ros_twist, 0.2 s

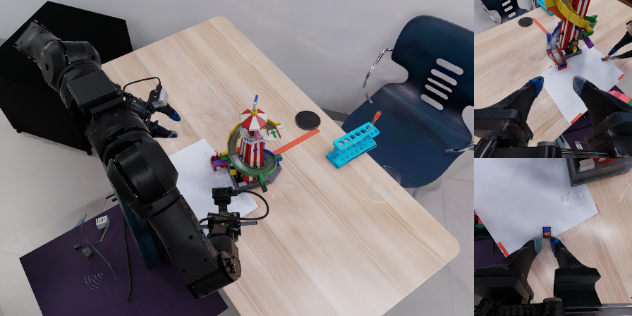R 180 -120 22, 25 43 -87, 87 -49 1, 12. L 202 147 147, 66 -51 -55, -61 -79 0, 51. Camera -98 -572 1094, 33 47 -82, 83 -56 1

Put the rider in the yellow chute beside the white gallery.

right_twist: {linear: {x: 0.001, y: 0.011, z: 0.004}, angular: {x: 0.01, y: -0.01, z: -0.01}}
right_gripper: {position: 0.000}
left_twist: {linear: {x: 0.000, y: 0.000, z: 0.000}, angular: {x: 0.00, y: 0.00, z: 0.00}}
left_gripper: {position: 0.052}
